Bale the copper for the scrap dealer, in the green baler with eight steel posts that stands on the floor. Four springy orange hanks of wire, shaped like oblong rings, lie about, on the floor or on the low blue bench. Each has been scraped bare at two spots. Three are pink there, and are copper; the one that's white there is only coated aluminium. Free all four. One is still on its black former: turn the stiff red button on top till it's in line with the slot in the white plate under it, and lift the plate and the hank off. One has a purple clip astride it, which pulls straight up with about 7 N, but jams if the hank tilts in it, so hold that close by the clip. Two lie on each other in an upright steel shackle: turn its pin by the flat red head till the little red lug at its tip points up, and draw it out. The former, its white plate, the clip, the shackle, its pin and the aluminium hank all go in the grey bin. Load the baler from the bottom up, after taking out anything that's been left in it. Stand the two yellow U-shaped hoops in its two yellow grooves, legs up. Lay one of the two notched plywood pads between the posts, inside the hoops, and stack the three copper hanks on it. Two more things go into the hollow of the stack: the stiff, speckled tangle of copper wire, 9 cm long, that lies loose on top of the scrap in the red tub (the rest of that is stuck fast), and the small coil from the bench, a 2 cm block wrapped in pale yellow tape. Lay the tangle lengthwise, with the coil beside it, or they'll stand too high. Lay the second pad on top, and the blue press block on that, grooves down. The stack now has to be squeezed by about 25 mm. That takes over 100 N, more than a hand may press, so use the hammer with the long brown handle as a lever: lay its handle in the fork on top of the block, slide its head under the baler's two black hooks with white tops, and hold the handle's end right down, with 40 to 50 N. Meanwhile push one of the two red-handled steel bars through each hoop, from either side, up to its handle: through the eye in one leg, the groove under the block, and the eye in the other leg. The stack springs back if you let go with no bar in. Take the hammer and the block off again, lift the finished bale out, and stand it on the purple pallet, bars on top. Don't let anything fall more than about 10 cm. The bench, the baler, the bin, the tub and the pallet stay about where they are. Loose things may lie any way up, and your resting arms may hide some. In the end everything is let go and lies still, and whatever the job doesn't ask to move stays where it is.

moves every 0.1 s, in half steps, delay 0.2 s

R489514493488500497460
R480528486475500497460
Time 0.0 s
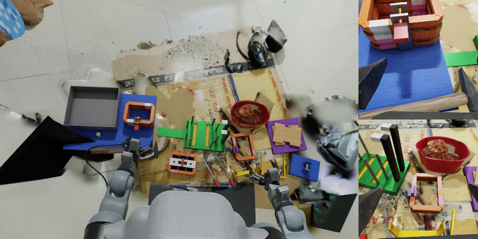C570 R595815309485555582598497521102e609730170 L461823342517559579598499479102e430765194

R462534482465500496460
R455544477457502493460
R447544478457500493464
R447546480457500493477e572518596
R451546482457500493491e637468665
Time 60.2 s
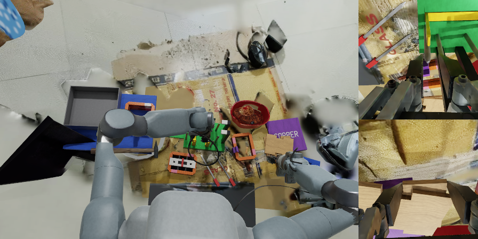C570 R631870328498594533400500494056e637721259 L543837342524597498511500599019e446720320

R500500498498500500515 L458476471
R500500498500500500513 L432460456
L422450441e413440498
R500472498 L420448435e417426496
R500442498 L420450439
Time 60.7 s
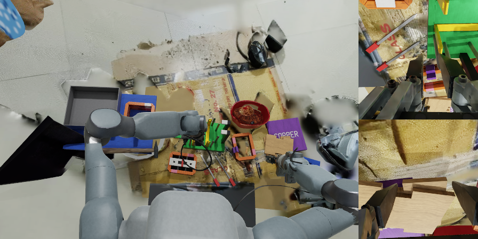C570 R631870328498594533400500494069e637720258 L532832336524597498510500600019e435716319

R503434508498516504531 L440462453
R497440512495534509531 L459474463e469452496
R496462519495544509522 L482486482e499450506
R503480524495548509506 L488496499
R502492518493550511500 L497500504
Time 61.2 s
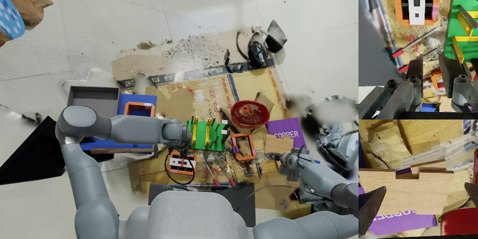C570 R634858328501595530401497513097e640713254 L517822324525597497511501599019e421703317

R508492519493550509500 Le519468510
R512492517493550507500 Le526458513
R510492519493550509500e493522505 L495500509
R510494519493550509500e491524505 L495502505
R512494519493552509500 L498500504e523468507
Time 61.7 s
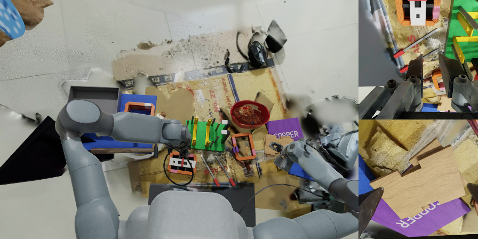C570 R636855332506597521419492558100e639715256 L517822323525597497511500599019e424696319

R513492521493552509500 L498500504e529458511
R515492520495552507500 L493500509
R515492520495552507500 L493502507
R512492519493552509500 L498500504e521476506
R514492518493552509500 L498498504e525468507
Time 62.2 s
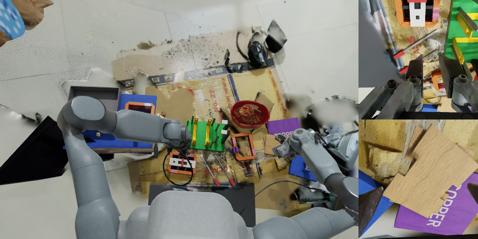C570 R639854335506599512457492590100e637720259 L517822323524597497511500599019e428690320

R517490520493552507500 L495500509
R517490522495550507500 L495502505
R515490522495550509500e482526516
R514492514495538507500e485522512 Le516482502
R509498511498528504500 Le519480504
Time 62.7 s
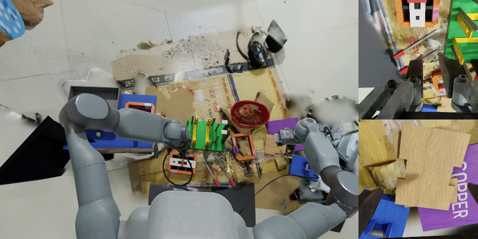C570 R641852338501600502503497600100e633724264 L517822323524597497511500599019e431687321

R505500505498514502500 L497498506
L497500506
R497500504 L498500504
R497498504
R497498504
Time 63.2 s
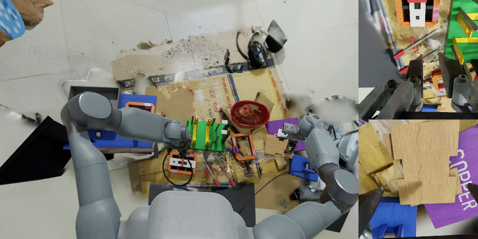C570 R643851339499600500520500598100e631727266 L517822323524597497511500599019e433684321

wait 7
R498522502
R498542504502498498500
R502560498
R507564493
R511558491
